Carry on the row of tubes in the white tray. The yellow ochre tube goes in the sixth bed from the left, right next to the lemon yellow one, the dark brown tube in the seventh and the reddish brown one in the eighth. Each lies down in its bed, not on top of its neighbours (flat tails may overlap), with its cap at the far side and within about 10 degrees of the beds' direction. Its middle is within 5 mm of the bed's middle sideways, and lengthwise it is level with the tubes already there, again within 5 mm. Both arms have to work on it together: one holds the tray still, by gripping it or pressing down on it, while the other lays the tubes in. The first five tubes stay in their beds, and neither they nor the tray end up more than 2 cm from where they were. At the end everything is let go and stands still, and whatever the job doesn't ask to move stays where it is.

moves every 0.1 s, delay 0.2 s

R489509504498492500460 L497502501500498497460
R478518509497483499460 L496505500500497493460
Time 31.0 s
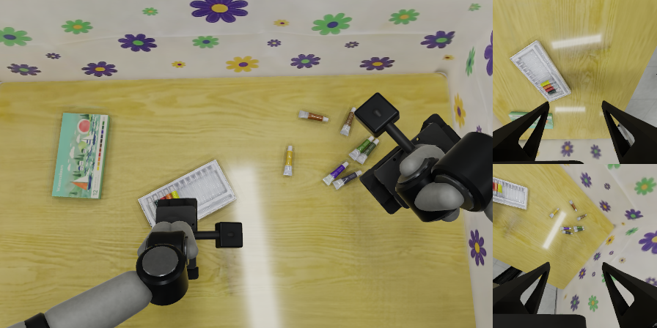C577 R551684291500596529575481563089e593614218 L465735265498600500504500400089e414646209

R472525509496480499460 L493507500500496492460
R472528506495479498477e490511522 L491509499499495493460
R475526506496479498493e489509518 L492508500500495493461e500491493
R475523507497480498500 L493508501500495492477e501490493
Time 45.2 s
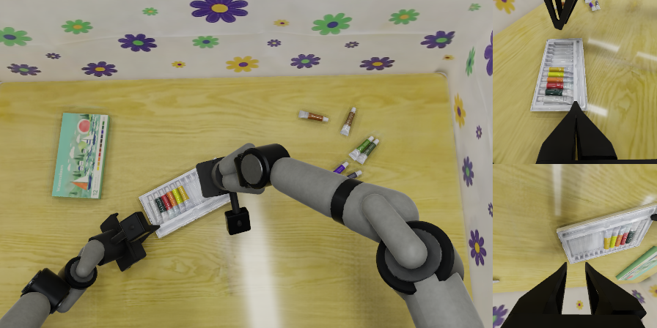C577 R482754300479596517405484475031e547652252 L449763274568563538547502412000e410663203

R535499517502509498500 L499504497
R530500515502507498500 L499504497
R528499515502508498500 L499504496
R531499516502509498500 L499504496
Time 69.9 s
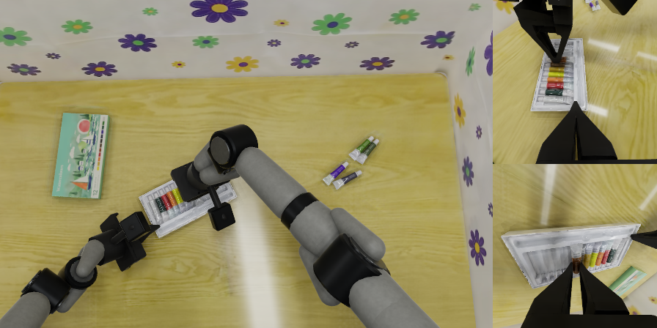C577 R466764296471596494415472455011e530676251 L449763275568563538547502412000e410663203

R494500495 L499504496
R495499496 L499504496
R496498498 L499504496
R496498498 L499504496
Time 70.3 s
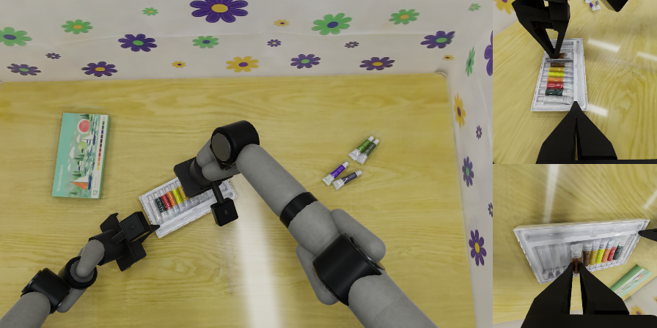C577 R467764298473596495415474455011e530677251 L449763275568563538547502412000e410663203

R497499498 L499504496
R497499498 L499504496
R498500498 L499504496
L499504496
L499504496
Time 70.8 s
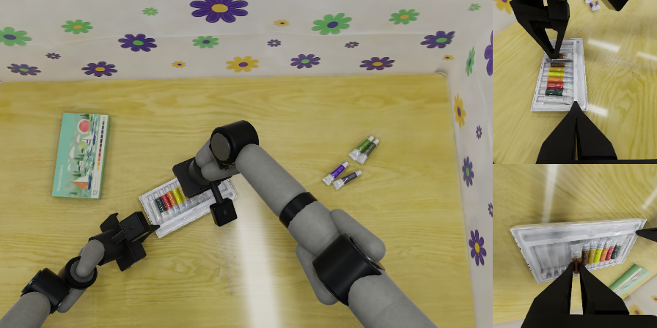C577 R466763297472596495415473455011e530677251 L449763275568563538547502412000e410663203

L499504496
R498500498 L499504496
R497500496 L499504496
L499504496
R503500505e503504500 L499504496
R505501506e503505500 L499504496
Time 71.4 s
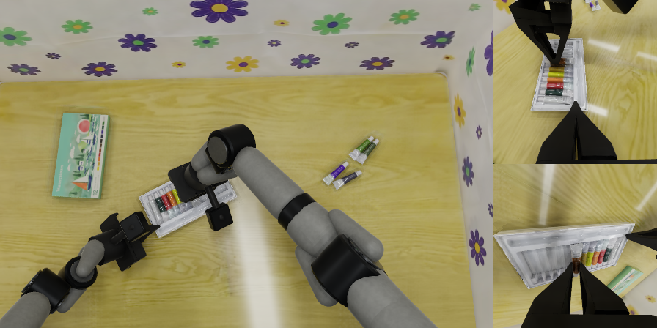C577 R464763294470595492416469454011e530677251 L449763275568563538547502412000e410663203

R505502503 L499504496
R505503501 L499504496
R505503501 L499504496
R502501501 L499504496
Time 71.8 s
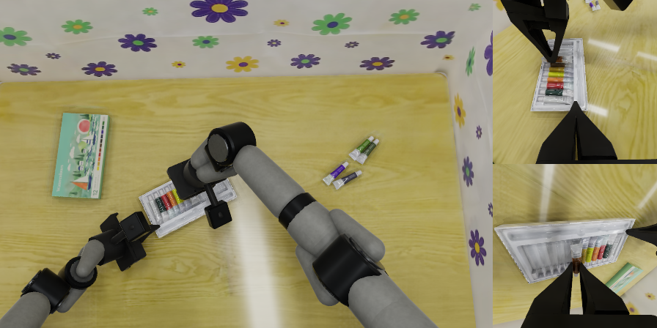C577 R464762296470595494416470455011e530677251 L449763275568563538547502412000e410663203

L499504496
L499504496
L499504496
L499504496
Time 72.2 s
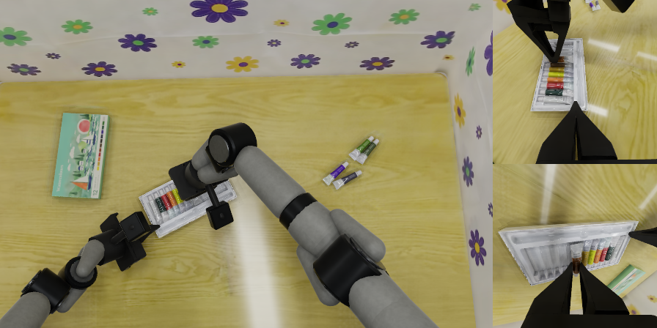C577 R465763296471595494416471455011e530678251 L449763275568563538547502412000e410663203

L499504496
L499504496
R503502502 L499504496
R505503503 L499504496
R502501502 L499504496
L499504496
R498500498 L499504496
R498500498 L499504496
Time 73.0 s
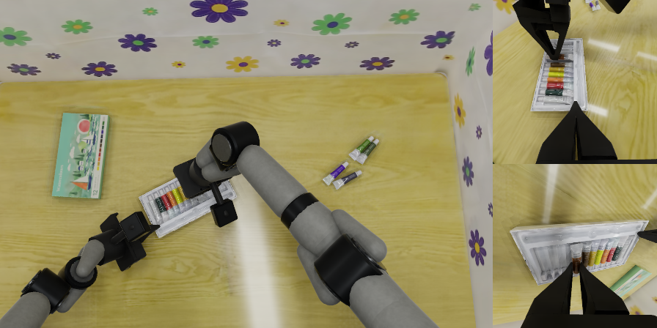C577 R467764297472596495415473455011e531678251 L449763275568563538547502412000e410663203

R498500498 L499504496
R499500498 L499504496
R499500498 L499504496
L499504496
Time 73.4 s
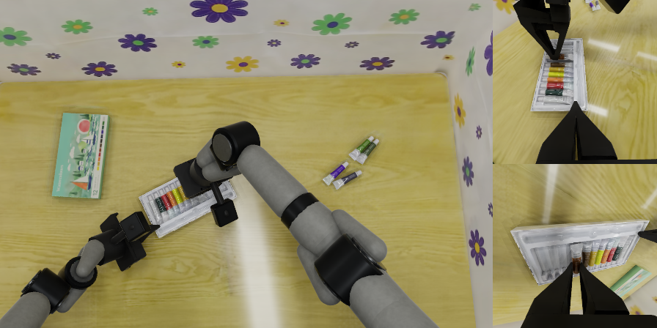C577 R467764297472596495415473455011e531678251 L449763275568563538547502412000e410663203

L499504496
L499504496
R497498499 L499504496
R495497498 L499504496
R498498500 L499504496
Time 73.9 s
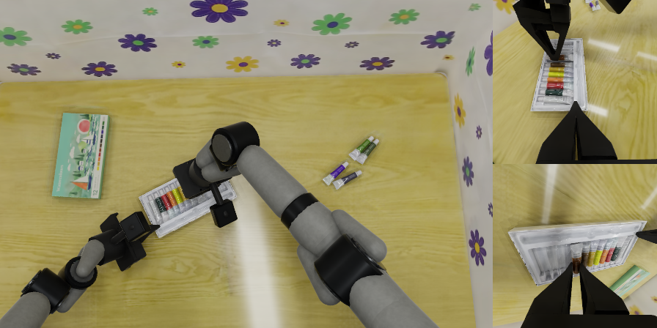C577 R466764297471596494415472455011e531678251 L449763275568563538547502412000e410663203

L499504496
R502500502 L499504496
R502500503 L499504496
R502499504 L499504496
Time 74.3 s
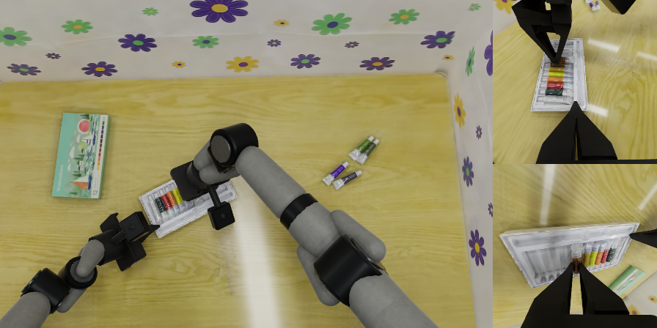C577 R465764295470595493416470455011e531678251 L449763275568563538547502412000e410663203

R501499503 L499504496
L499504496
L499504496
L499504496
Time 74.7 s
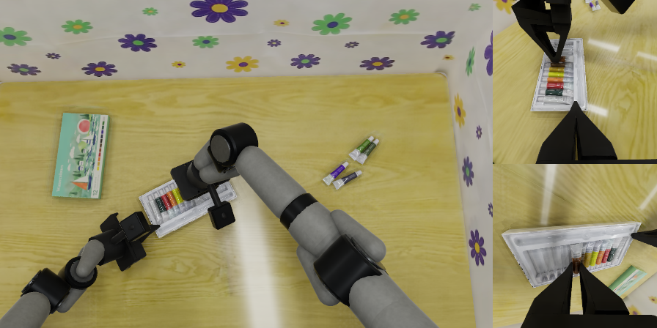C577 R465764296471595494416471455011e530678251 L449763275568563538547502412000e410663203

L499504496
L499504496
R501500501 L499504496
L499504496
R501501501500500500508 L499504496
R501501501500500500508 L499504496
R499501498499500500506 L499504496
R498500498 L499504496
R499501498 L499504496
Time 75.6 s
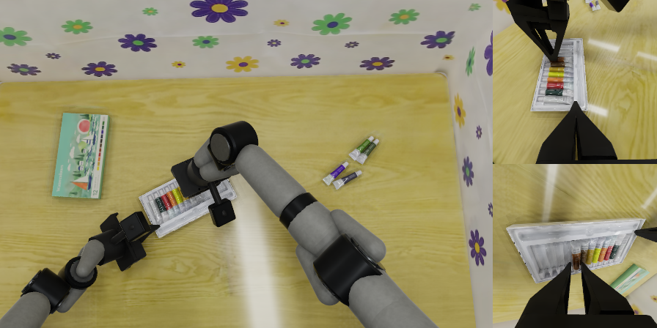C577 R466763297472596495415473455017e530678251 L449763275568563538547502412000e410663203

R501501498 L499504496
R504490500 L499504496
R507479502 L499504496
R520468514503501499527e533489509 L498493496
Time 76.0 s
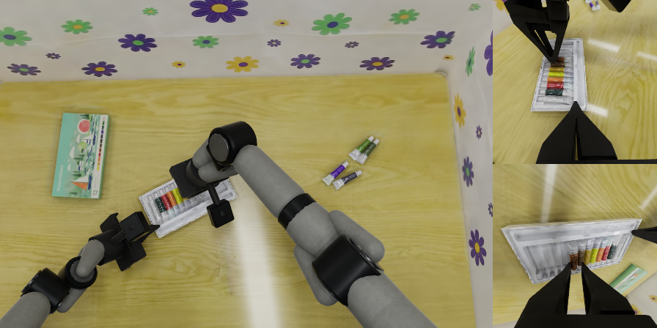C577 R464763295470595493416470455018e531677251 L449763275568563538547502412000e410663203

R527463518503501499527e541491510 L498482495
R536467517502501498516 L492468493499500500540
R539471517502501497500 L487457497501500499540
R533476516 L483463496501501500536
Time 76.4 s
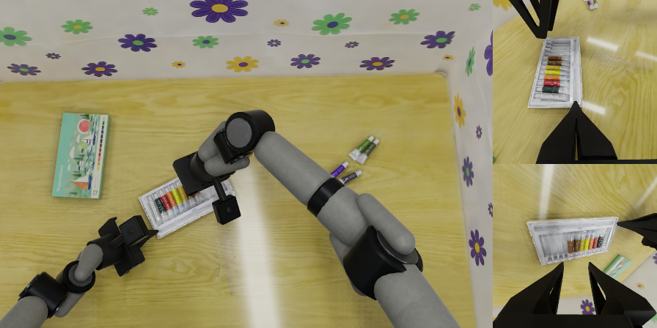C577 R469750297469595493416469455043e542673254 L448761271567565536548500412004e410659201

R527480515 L484470494501501500515
R515490508 L494484494
R505495504e500493501 L501492497
R500498502e497495500 L506495500
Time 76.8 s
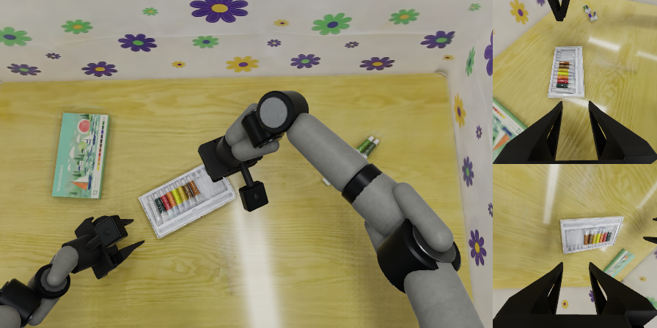C577 R481742302471595494415471456044e551668255 L441749270566565538549502413043e409649197

R499497503 L506495500
R499497503 L506495500
R499497503 L506495500
R500498503 L504496501
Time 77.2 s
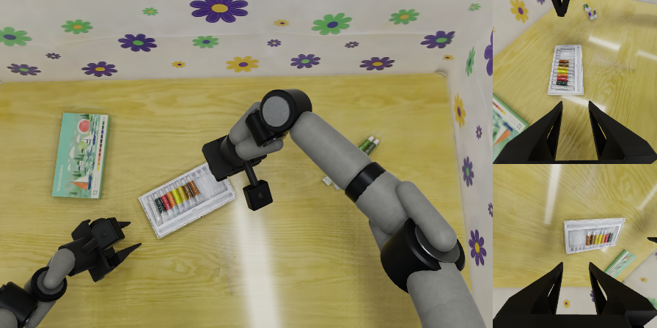C577 R482742302471596493415472455044e551667255 L441748269566565538549502413043e409648197

L502498501
hold
hold
hold
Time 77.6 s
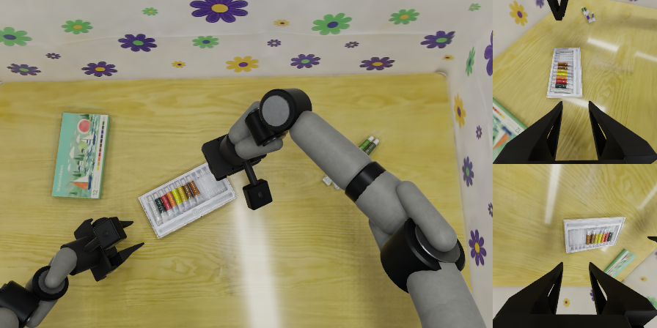C577 R482741302471596494415472455044e551666256 L442747270567565537548501412043e409648197

hold
hold
hold
hold
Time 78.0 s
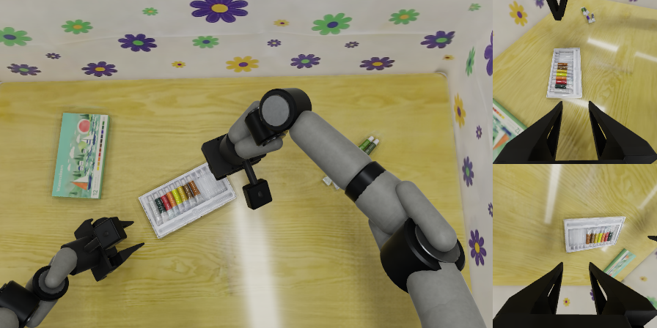C577 R482741302471596494415472455044e551666256 L442747270567564537548501412043e409648197

hold
hold
hold
hold
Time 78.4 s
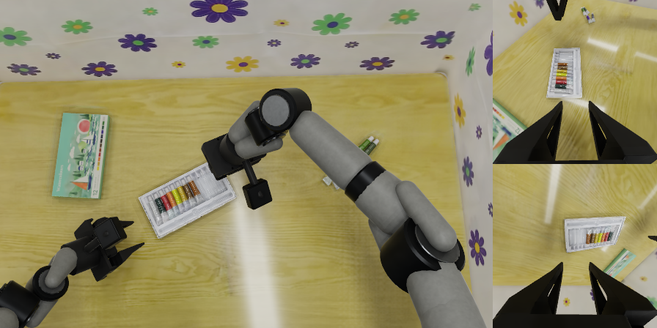C577 R482741302472596494415472455044e551666256 L442747270567564537548501412043e409648197

hold
hold
hold
hold
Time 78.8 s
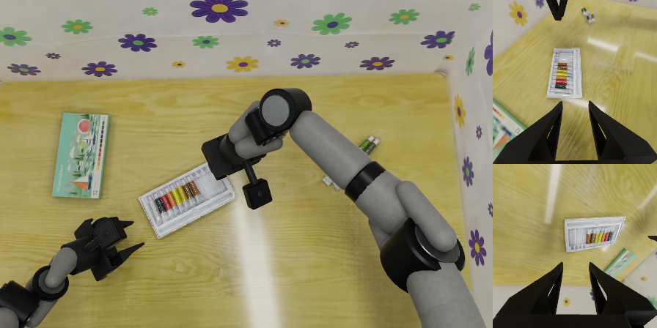C577 R482741302472596494415472455044e551666256 L442747270567564537548501412043e409648197

done
